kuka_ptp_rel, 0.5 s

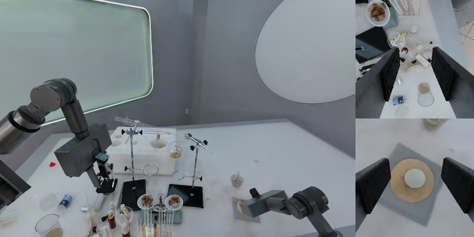R joints 131 -66 -116 -93 26 81 4, 610 -326 83, 67 7 -74, 30 -93 18, 55. L joints -155 -74 139 -107 -76 120 23, 469 272 338, -2 -14 -99, -98 19 -1, 35. Torso joints 245. Base. Camera 49 4 779, 90 2 -44, 3 -100 1

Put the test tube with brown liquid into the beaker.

R: GRIP(53.6)
L: PTP_REL {A1 9.14, A2 -9.69, A3 10.32, A4 1.62, A5 14.44, A6 -3.82, A7 0.23}
L: GRIP(33.6)
SET_base({forward 0.0, left 0.0, turn_left 0.17})
